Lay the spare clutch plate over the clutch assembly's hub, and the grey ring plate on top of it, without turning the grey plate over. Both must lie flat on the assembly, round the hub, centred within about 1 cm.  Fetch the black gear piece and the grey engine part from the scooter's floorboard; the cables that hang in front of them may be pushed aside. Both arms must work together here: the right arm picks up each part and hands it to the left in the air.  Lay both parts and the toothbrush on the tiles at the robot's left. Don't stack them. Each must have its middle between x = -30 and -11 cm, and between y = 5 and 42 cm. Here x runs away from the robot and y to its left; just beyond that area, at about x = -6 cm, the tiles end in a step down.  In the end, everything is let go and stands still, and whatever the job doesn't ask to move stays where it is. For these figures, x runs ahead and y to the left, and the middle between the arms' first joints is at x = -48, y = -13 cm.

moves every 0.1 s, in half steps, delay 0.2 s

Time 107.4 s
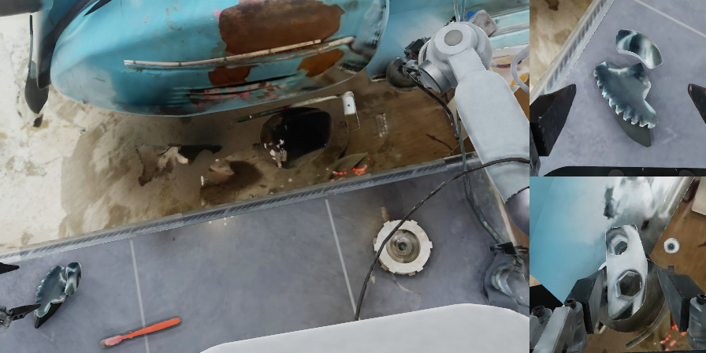C571 R575766404504590543568529432047e592679285 L392772294559575528560483422089e381653217

R500500500500500500465
R500500500500500500467
R500500500500500498467
R500500500500500498467
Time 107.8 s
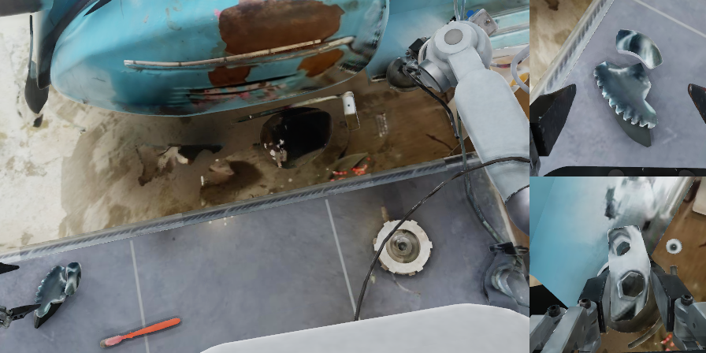C571 R575766404504590543568529432033e592679286 L392772294559575528560483422089e381653217

hold
hold
R500484500
R500466500
R500450504
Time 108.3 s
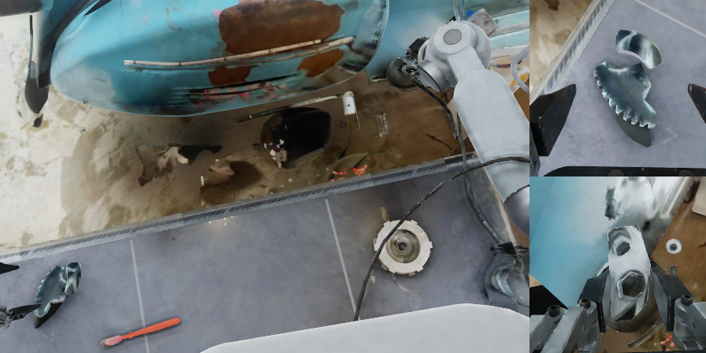C571 R575766404505590542568528432033e592679285 L392772294559575528560483422089e381653217

R500440514
R498458514
R497478512
R499488510
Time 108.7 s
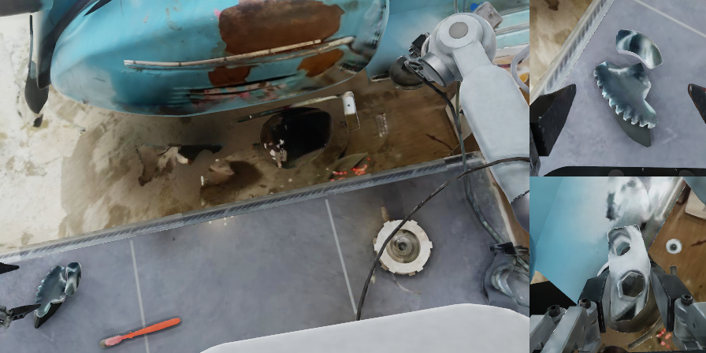C571 R575760403506591541568527432033e594679284 L392772294559575528560483422089e381653217

R501488510
R499488510
R499488510
R501488510
R501488510
R493482487504496502490
R488478464504492502490
R484484448504490500490
R478486445504490500490
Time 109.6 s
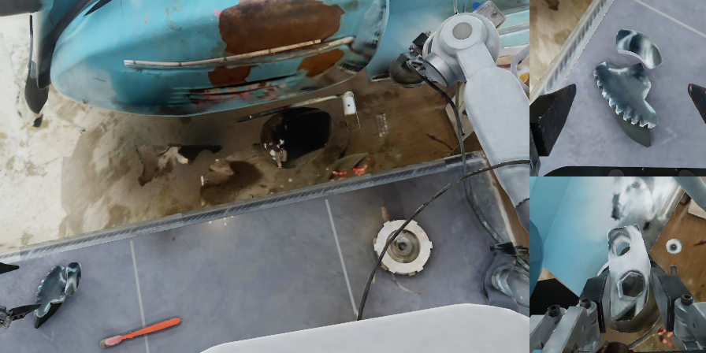C571 R574757400504590543570528434033e597680281 L392772294559575528560483422089e381653217

R480484445504490502490
R482482448504490502490
R482482448504490500490
R478482447502490500490
